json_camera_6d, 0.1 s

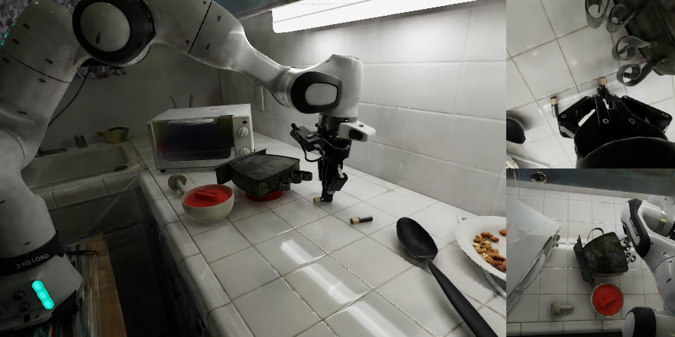R 195 73 766, -6 94 35, -15 -35 92, 14. Camera 381, -8 -93 -37
{"arm": {"position": [0.195, 0.073, 0.766], "rotation": [-0.987, -0.001, -0.162, -0.151, -0.354, 0.923], "gripper": 0.014}}

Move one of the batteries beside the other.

{"arm": {"position": [0.212, 0.052, 0.737], "rotation": [-0.987, -0.008, -0.163, -0.150, -0.351, 0.924], "gripper": 0.000}}
